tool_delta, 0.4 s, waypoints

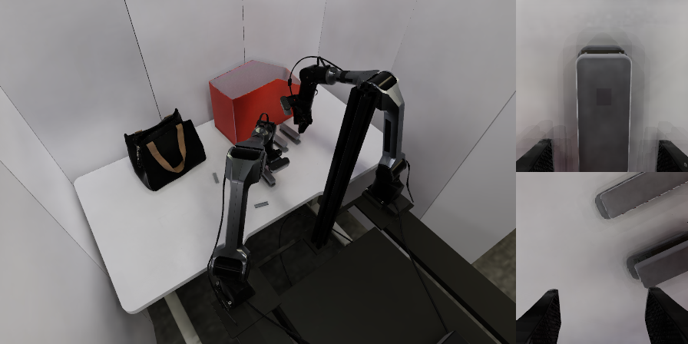R 159 867 934, -9 99 -11, -22 9 97, 48. L 25 967 782, -1 100 -3, -83 -3 -56, 55. Camera 992, 0 78 63, 100 0 0

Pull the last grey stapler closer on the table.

R500500500500500500500 L497498511500499499499
